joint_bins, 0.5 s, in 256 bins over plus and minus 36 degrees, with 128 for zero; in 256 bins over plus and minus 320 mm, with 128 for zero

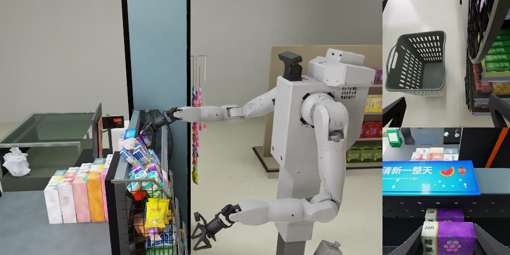R joints -43 -45 38 83 -70 -37 -28, 823 -360 138, 86 -4 -51, -4 -100 1, 51. L joints -5 8 -1 -96 0 39 1, 600 280 -161, 78 6 -62, -3 -99 -14, 89. Torso joints -64. Base. Camera 767 1518 846, -11 -93 -34, -99 12 0

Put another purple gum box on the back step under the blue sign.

124 131 136 114 131 138 137 114 128 128 128 128 128 128 128 253 128 128 128 128
